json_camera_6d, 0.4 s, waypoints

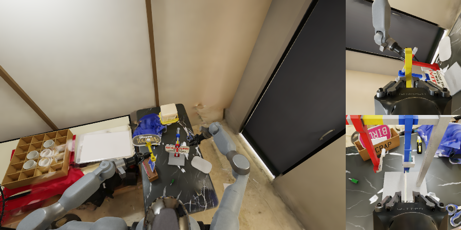R 149 251 1339, -59 50 64, 8 -75 66, 26. L -153 272 1073, 82 -18 55, -12 88 47, 14. Camera 1398, 1 -66 -75
{"right": {"position": [0.149, 0.251, 1.339], "rotation": [-0.807, -0.436, -0.399, 0.077, -0.747, 0.661], "gripper": 0.026}, "left": {"position": [-0.153, 0.272, 1.073], "rotation": [0.563, 0.445, -0.697, -0.115, 0.877, 0.466], "gripper": 0.014}}

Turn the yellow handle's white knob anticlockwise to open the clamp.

{"right": {"position": [0.150, 0.252, 1.340], "rotation": [-0.813, -0.429, -0.394, 0.074, -0.748, 0.660], "gripper": 0.025}, "left": {"position": [-0.152, 0.270, 1.080], "rotation": [0.634, 0.614, -0.469, -0.235, 0.732, 0.640], "gripper": 0.000}}
